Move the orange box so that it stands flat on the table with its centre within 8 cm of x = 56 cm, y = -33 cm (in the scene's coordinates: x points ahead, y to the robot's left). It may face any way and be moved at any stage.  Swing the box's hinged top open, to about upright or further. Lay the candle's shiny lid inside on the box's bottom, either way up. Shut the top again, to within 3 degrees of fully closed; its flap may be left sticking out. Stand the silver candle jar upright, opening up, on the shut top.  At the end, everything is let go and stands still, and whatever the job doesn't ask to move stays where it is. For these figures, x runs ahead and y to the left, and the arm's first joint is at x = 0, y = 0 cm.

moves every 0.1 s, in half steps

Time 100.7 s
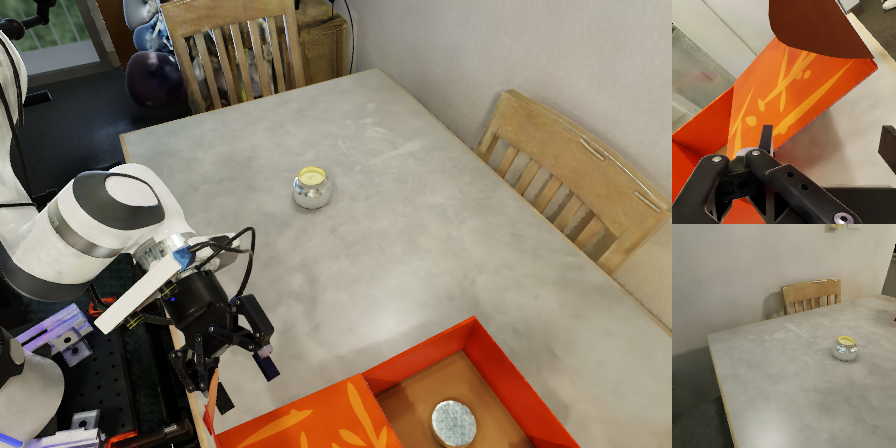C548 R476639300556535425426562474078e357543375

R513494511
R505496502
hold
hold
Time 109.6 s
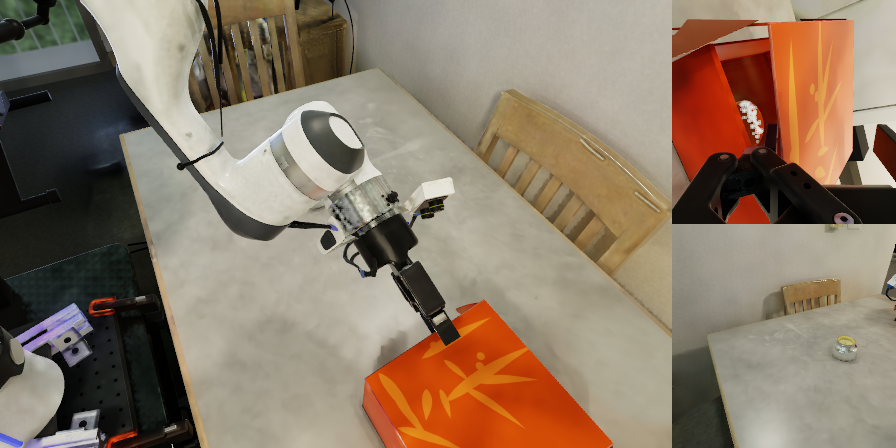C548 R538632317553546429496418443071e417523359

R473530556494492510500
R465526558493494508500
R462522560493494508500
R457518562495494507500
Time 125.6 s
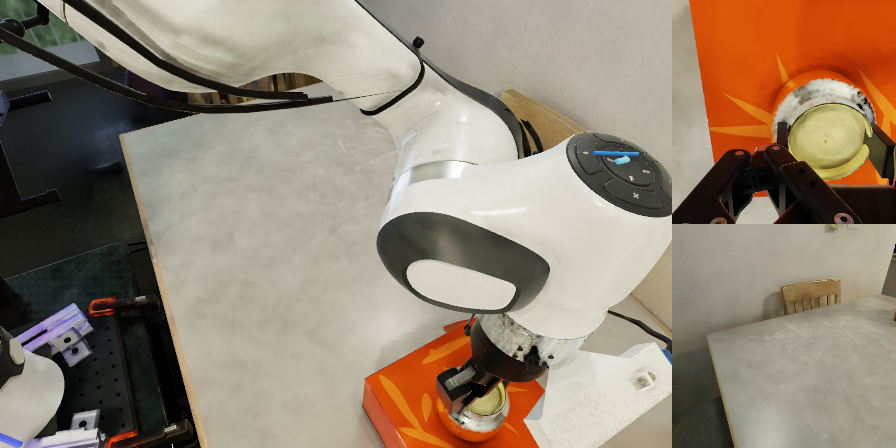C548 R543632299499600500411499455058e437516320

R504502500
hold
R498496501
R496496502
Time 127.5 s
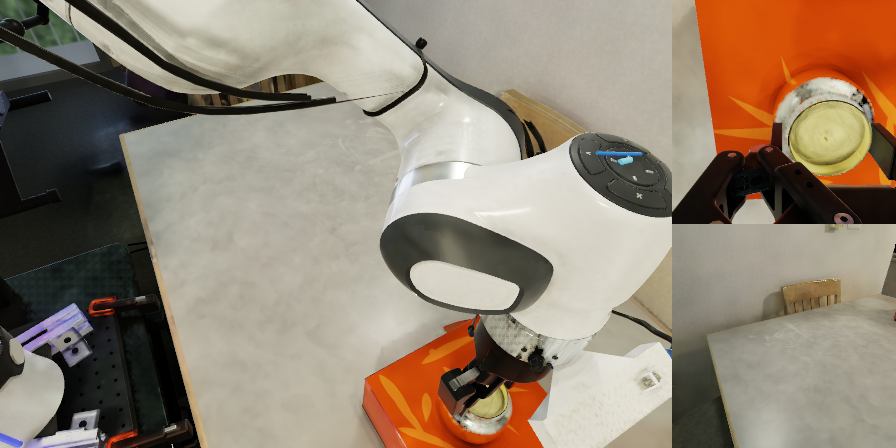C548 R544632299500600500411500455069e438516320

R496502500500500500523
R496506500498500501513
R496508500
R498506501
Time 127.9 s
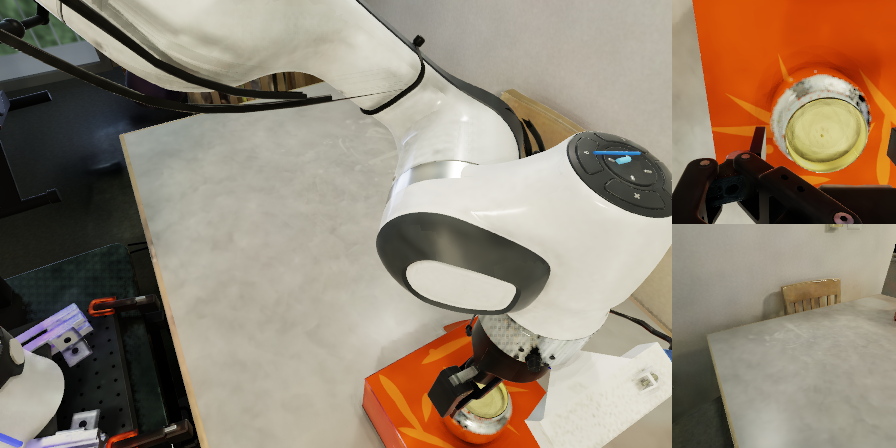C548 R543632299500600500411500455087e437515320

R500504500
R503502501
R504502500
R504502498
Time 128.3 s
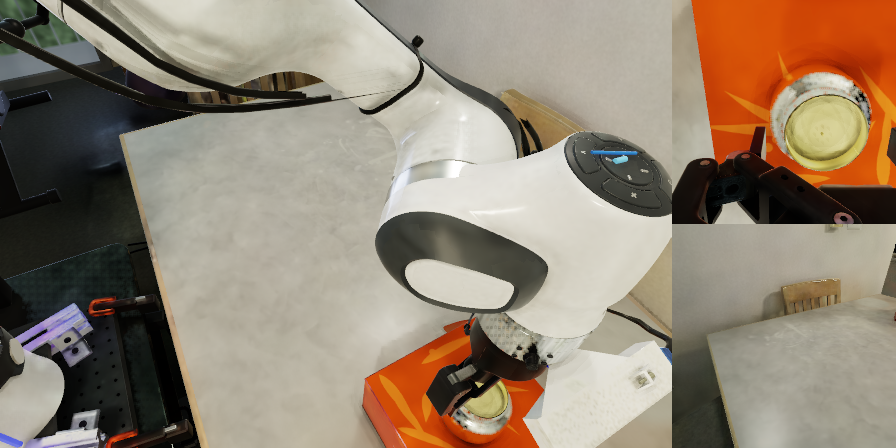C548 R543632299500600500411500455087e437515320

R503502496
R504502495
R503502494
R502502495
R502472495
R503440496
R484396513
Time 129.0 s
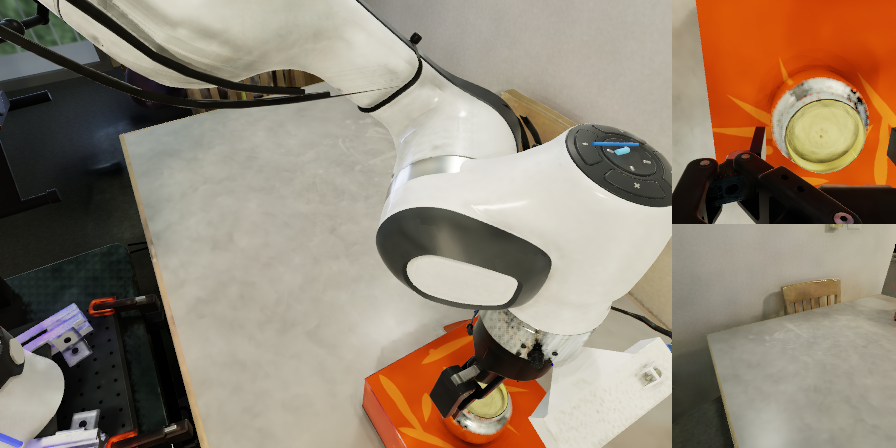C548 R544630298501600498411500454087e435514320

R464356534
R430348559505504504500
R402356576506504503500
R399392569507504505500
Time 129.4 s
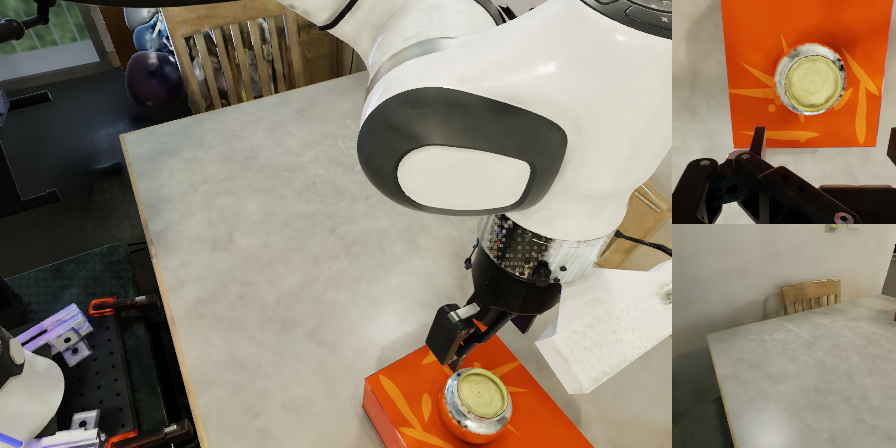C548 R539610305502600497411501454087e425507317

R402424558507504505500
R427456533506504506500
R450478516503504505500
R466490505503504505500
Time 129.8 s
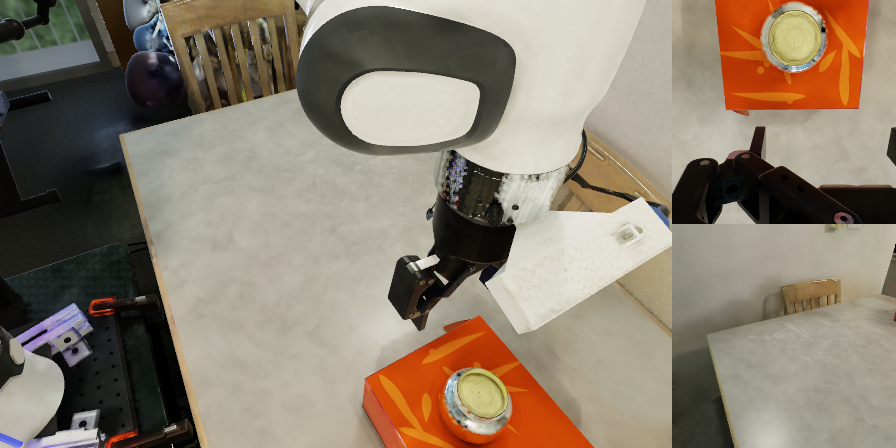C548 R531603311502600499411501454087e415502313

R476494502503504505500
R480494502503504505500
R483490502
R486490503
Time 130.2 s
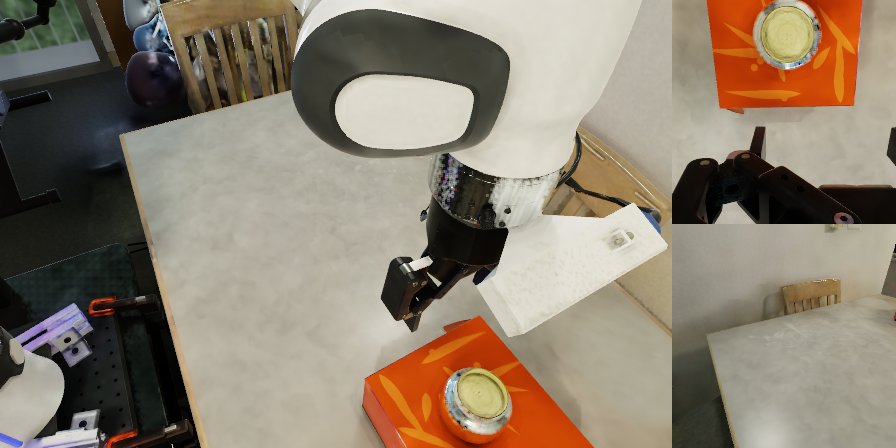C548 R530603310501600499411500454087e415501313

R490490503
R494492501
R496496502
hold
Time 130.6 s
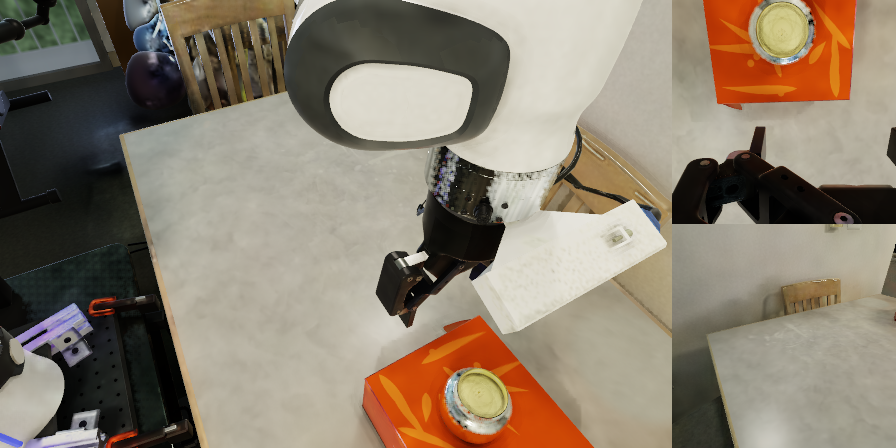C548 R528602311500600500411500455087e413501312

hold
R503504501
hold
R504502498
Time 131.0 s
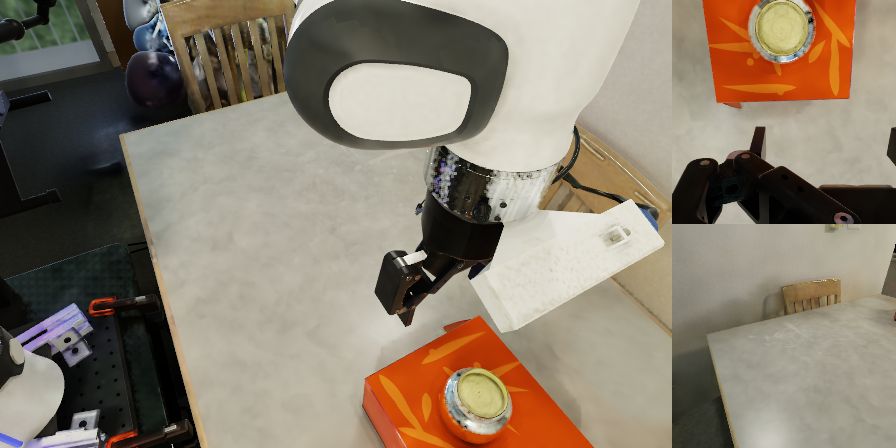C548 R528602311500600500411500455087e413501312

R504502498
R504502498
hold
hold
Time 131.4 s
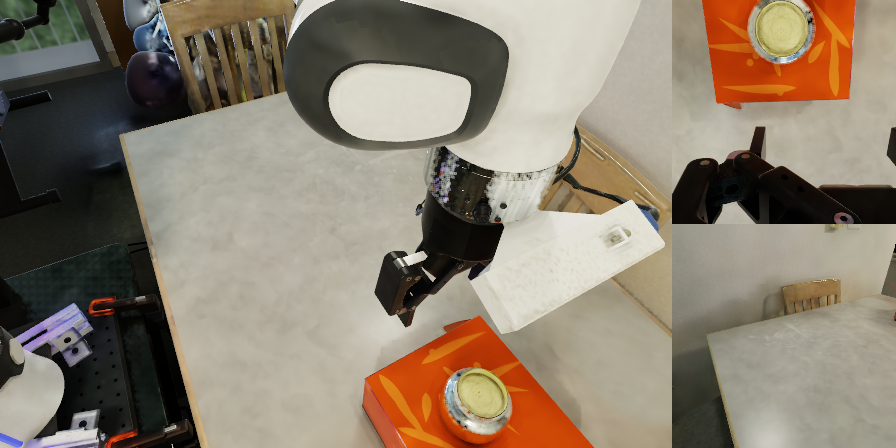C548 R528602311500600500411500455087e413501312

hold
hold
hold
hold
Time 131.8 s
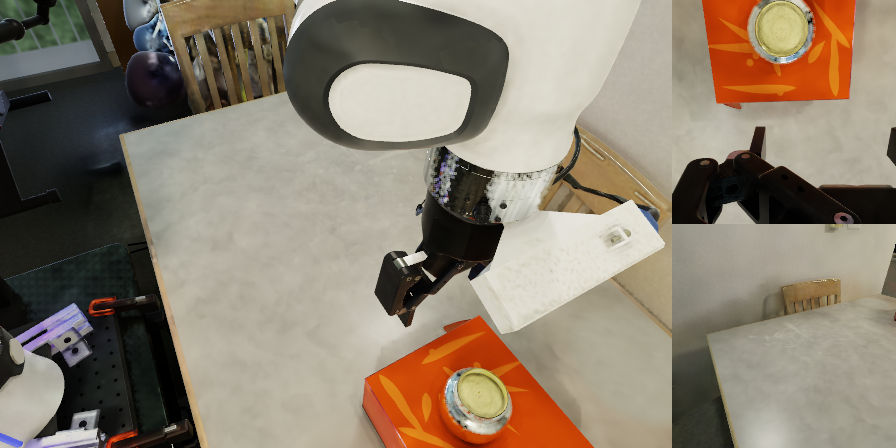C548 R528602311499600500411500455087e413501312

hold
hold
hold
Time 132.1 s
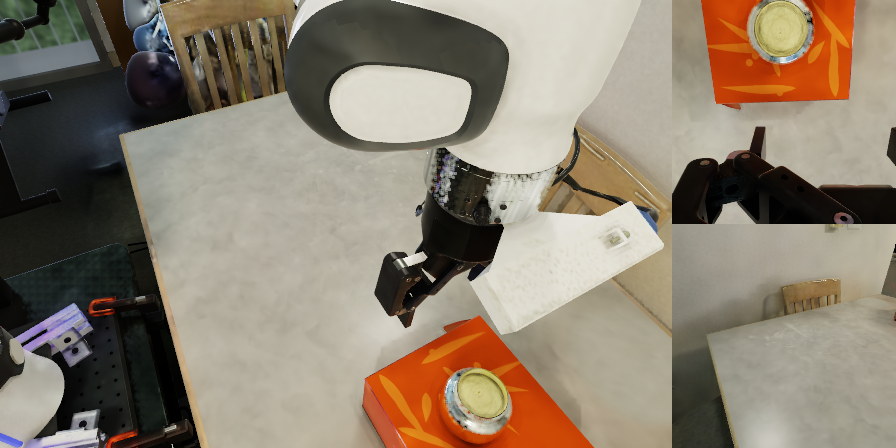C548 R528602311499600500411499455087e414501312

hold
hold
hold
R504498500
R503498501
R503498501
done
